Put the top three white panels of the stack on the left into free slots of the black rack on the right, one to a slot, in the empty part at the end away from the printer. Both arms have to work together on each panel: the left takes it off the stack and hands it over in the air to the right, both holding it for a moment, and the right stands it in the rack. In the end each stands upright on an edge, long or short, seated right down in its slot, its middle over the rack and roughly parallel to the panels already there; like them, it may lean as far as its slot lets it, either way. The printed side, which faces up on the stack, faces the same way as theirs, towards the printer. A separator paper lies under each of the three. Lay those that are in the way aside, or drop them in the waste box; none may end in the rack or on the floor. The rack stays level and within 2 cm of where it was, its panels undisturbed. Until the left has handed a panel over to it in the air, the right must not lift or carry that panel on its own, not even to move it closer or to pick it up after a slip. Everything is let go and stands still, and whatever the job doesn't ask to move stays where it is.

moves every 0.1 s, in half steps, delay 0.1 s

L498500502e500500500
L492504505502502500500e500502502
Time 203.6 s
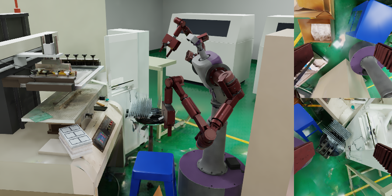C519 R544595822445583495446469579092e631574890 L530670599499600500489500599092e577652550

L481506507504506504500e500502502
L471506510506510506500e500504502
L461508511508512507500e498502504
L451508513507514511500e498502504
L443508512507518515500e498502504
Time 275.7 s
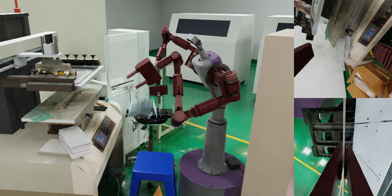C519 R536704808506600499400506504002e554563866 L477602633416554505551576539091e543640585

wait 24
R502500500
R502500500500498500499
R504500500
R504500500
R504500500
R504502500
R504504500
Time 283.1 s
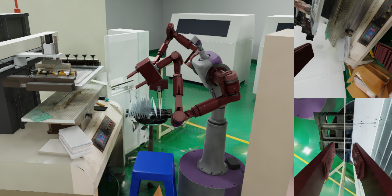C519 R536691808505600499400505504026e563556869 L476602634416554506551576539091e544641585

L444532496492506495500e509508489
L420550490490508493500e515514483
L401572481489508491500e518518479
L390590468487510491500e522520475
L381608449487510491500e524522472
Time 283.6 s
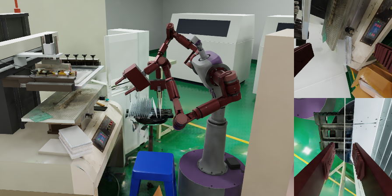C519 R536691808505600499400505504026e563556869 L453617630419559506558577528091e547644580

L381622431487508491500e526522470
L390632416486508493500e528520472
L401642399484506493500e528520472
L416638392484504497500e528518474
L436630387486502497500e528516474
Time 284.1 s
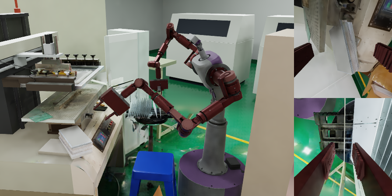C519 R536691808505600499400505504026e563556869 L424652607423564503564576512091e554649573

L452618388488502497500e524514478
L467596403488502499500e519512483
L483574427490500499500e515508487
L493544455e509504493
L497516482e502500498
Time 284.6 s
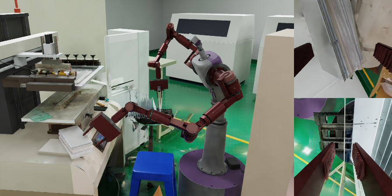C519 R536691808505600499400505504026e563556869 L416676584425566497566575504091e559652569

hold
hold
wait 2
L500512502
L500522504498500504500
L500528504500500506500
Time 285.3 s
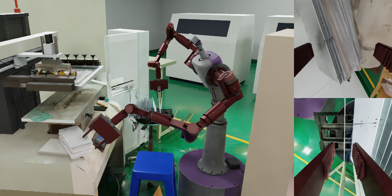C519 R536691808505600499400505504026e563556869 L415678584424565497564576503091e560653568

L500524504
L510510495
L521502485
L523504484
L523504482
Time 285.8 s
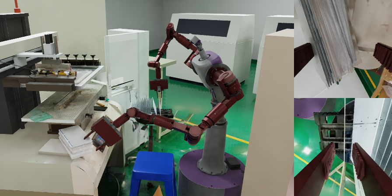C519 R536691808505600499400505504026e563556869 L418679583422562498562578503091e564656566

L519502485
L519504483
L523504484
L523502482
L521502483
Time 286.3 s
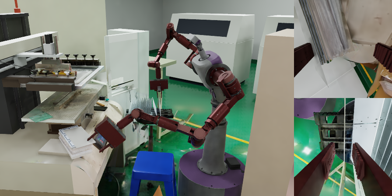C519 R536691808505600499400505504026e563556869 L424679579422562498562578503091e570658562

L521504485
L509494489499500516500
L497484490498500532500
L495484492497500536500
L495486492498500534500
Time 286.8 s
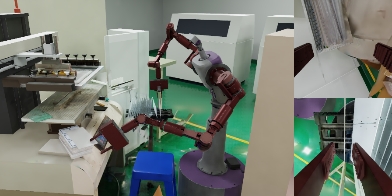C519 R536691808505600499400505504026e563556869 L425677575412547497547588502091e579665561

L495486492498500534500
L495484492498500534500
L496484496498500534500
L496486494498500534500
L494488496497500536500
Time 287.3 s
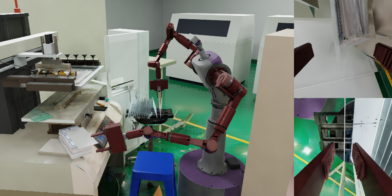C519 R536691808505600499400505504026e563556869 L424670573401515496515599500091e588677570

L494486496497500536500
L498494502501500518500
L500504504
hold
hold
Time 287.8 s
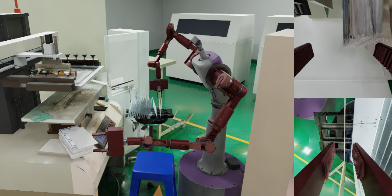C519 R536691808505600499400505504026e563556869 L423670573400500496500600499091e590686585

hold
L500500500500500500460
L500500500500500500460
L500500500500500500460
L500500500500500500460
L500500500500500500461
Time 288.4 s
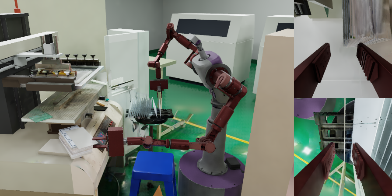C519 R536691808505600499400505504026e563556869 L423670573400500496500600499023e590686585

L500500500500500500477
hold
hold
hold
L534476494499500490500
L571452491497500480500
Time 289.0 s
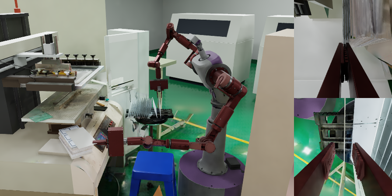C519 R536691808505600499400505504026e563556869 L426667572400503496503600500000e592683579

L584438480495500480500
L584444482496500478500
L581442484496500478500
L582444482496500478500
L582444482496498478500
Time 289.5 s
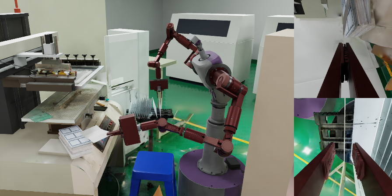C519 R536691808505600499400505504026e563556869 L448653569403524496524597498000e604666549

L581442486496498478500
L545468493497500488500
L510490495
hold
hold
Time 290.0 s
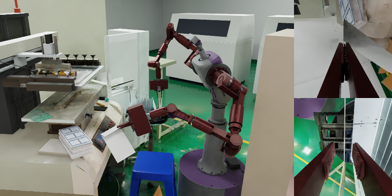C519 R536691808505600499400505504026e563556869 L458645568406533495533594496000e608655538

hold
hold
hold
hold
hold
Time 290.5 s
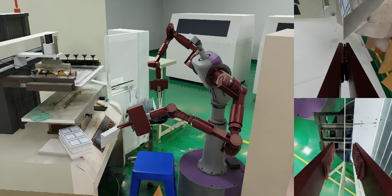C519 R536691808505600499400505504026e563556869 L458645568406533495533594496000e608655538

hold
hold
hold
hold
hold
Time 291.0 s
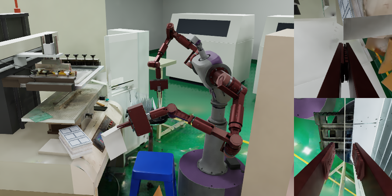C519 R536691808505600499400505504026e563556869 L458645568406533495533594496000e608655538

hold
hold
hold
hold
L515544511501502492500e516498495
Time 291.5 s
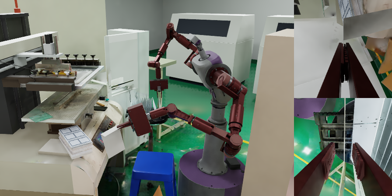C519 R536691808505600499400505504026e563556869 L458645568406533495533594495000e611654537

L563652539502506472500e551490486
L635766570502510450500e588476476
L599678545500506466500e559482484
L645696546503506460500e563472482
L738764569506508440500e586450474
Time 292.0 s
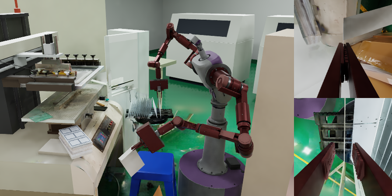C519 R536691808505600499400505504026e563556869 L484692581420561502560580494000e623650534

L666672540503506458500e553466484
L646620531504504466500e537472489
L642604530504502470500e533470490
L577554516501500484500e516486495
L514508501
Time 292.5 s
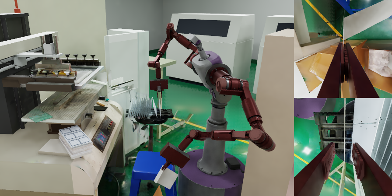C519 R536691808505600499400505504026e563556869 L524731590445584506583555494000e635643530

hold
hold
hold
hold
hold
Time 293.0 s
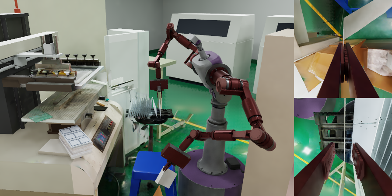C519 R536691808505600499400505504026e563556869 L524730590445583506583555494000e635642530

hold
L510516471490502497500e498492496
L538556394463504491500e501476490
L570582307431508485500e499460484
L594572252411512480500e499448482
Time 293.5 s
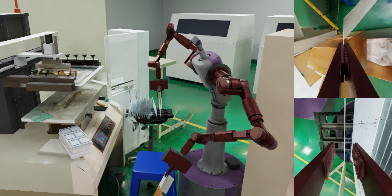C519 R536691808505600499400505504026e563556869 L531740569449585485585547478000e635638529

L596538246409516479500e501448482
L583506289425518483500e503454486
L553492369453512491500e503470492
L520492449480504497500e500488496
L502500494
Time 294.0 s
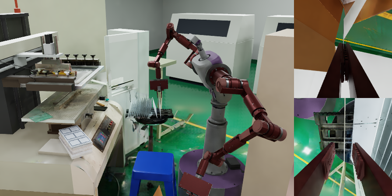C519 R536691808505600499400505504026e563556869 L549744523456570444585514450000e636628525

hold
hold
hold
hold
hold
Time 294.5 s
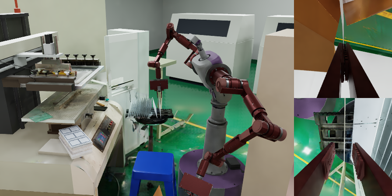C519 R536691808505600499400505504026e563556869 L549744524455570444585515450000e636628525

hold
hold
hold
hold
hold
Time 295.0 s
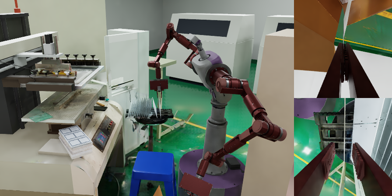C519 R536691808505600499400505504026e563556869 L549744524455570444585515450000e636628525

hold
hold
hold
L492524493498498502500e493526508
L471578486492494503500e476586528
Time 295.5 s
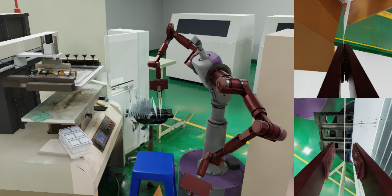C519 R536691808505600499400505504026e563556869 L548746523455570444585514450000e634632527

L450612492488494505500e458626549
L453592511492496503500e461604547
L477540510e480544523
L496508504
hold
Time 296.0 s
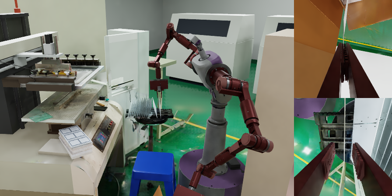C519 R536691808505600499400505504026e563556869 L541764524456565439587513452000e628650534

hold
hold
L500500500500500500540
L500498500500500500540
L518456495508494503540
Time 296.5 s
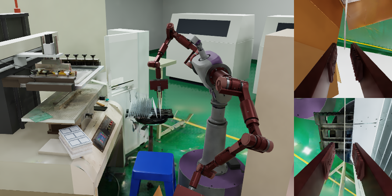C519 R536691808505600499400505504026e563556869 L541764523456565438587513452039e629645532

L537416491516490505540
L539400489516490505538
L539400487516488505517
L527396488520486505500
L517394485522486506500
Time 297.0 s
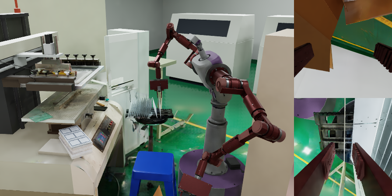C519 R536691808505600499400505504026e563556869 L549738521459573445590525465091e636623525

L499394492524484508500
L485394491524482508500
L466396502523484510500
L455402511521488510500
L444412522519492511500
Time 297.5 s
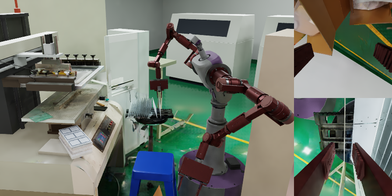C519 R536691808505600499400505504026e563556869 L544712521461581457592537486091e640598522

L438420532517494511500
L431424539515498511500
L431432543513500513500
L429434545511500513500
L426434547511500513500
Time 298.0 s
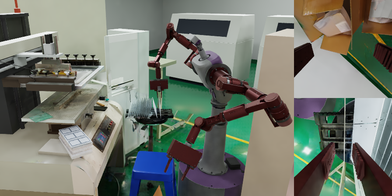C519 R536691808505600499400505504026e563556869 L526692531453582467587548494091e641600523

L424436551513502513500
L426436549513502513500
L426436549513500513500e455610507
L424436551513500513500e439610512
L424432551513502513500
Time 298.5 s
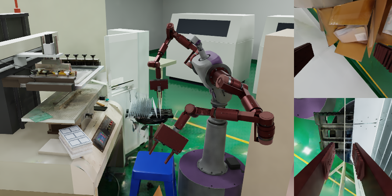C519 R536691808505600499400505504026e563556869 L506674544443579477581559499091e632622524

L426434551511502513500
L426432549511502513500
L424434551511502513500
L424432551511502513500
L426432549513502513500
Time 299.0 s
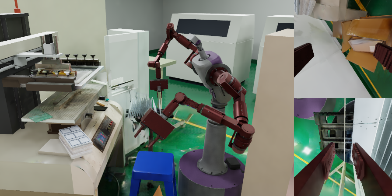C519 R536691808505600499400505504026e563556869 L487656556434573485574567505091e611637528

L426432551513502513500
L426432551511502511500
L458460529506502506500
L489490509
hold
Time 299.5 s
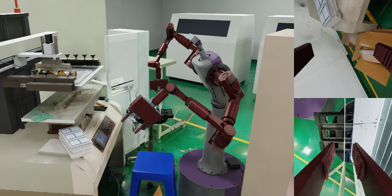C519 R536691808505600499400505504026e563556869 L473643565428569491569572509091e594640534

hold
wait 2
L490502499e494502504
L464510501502500502500e479510513
L431524505506500502500e460518525
L405536511506502502500e441524540
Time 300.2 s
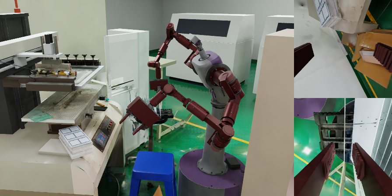C519 R536691808505600499400505504026e563556869 L466647565428569493568572511091e590642537

L387548516506502502500e430528551
L378560525504504502500e423528563
L375568537e419526572
L381572544500504500500e420520577
L392572548498506500500e428516577
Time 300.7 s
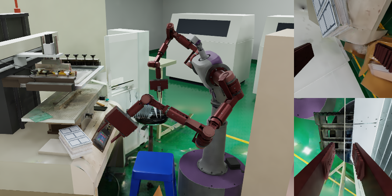C519 R536691808505600499400505504026e563556869 L434663572427568497567573510091e572648553

L408568548496506500500e439512574
L428558547494506500500e449508565
L449544542496506498500e462504551
L470524526e478500530
L489508513e493500512
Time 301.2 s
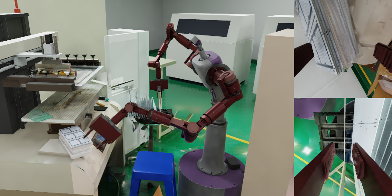C519 R536691808505600499400505504026e563556869 L416677584427569498568573504091e559651567

hold
hold
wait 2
L500512498
L500524498
L500524500
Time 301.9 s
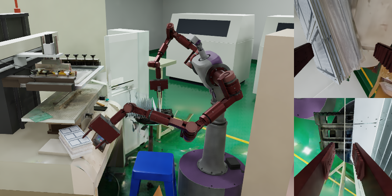C519 R536691808505600499400505504026e563556869 L415678583427568498568573504091e559651568

L500522500
L510510495
L523504488
L527504484
L525504486
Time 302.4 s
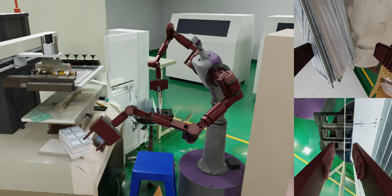C519 R536691808505600499400505504026e563556869 L418679582425567498567575503092e562653567

L519504489
L521504487
L525502486
L527504486
L525504486
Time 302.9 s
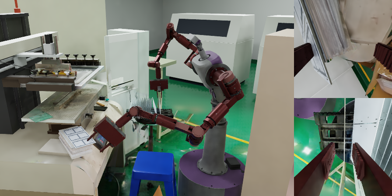C519 R536691808505600499400505504026e563556869 L424679579426567498567574503092e567656562

L521504487
L507498490499500512500
L497490492498500526500
L494486494498500532500
L494486494498500532500
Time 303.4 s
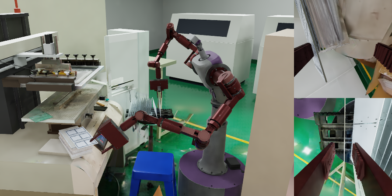C519 R536691808505600499400505504026e563556869 L426678576417555497555583503092e576661560

L494488494498500532500
L494488494498500534500
L497488492498500532500
L496486496498500532500
L494488494498500532500
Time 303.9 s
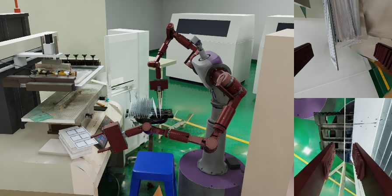C519 R536691808505600499400505504026e563556869 L425672574403526496526597501092e586673566

L495486492498500532500
L496488496498500532500
L496486494500500532500
L498494498501500518500
L500506504
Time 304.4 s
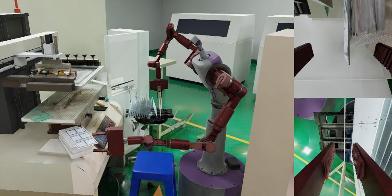C519 R536691808505600499400505504026e563556869 L423670572400500496500600500092e590685584

hold
hold
hold
L500500500500500500460
L500498500500500500460
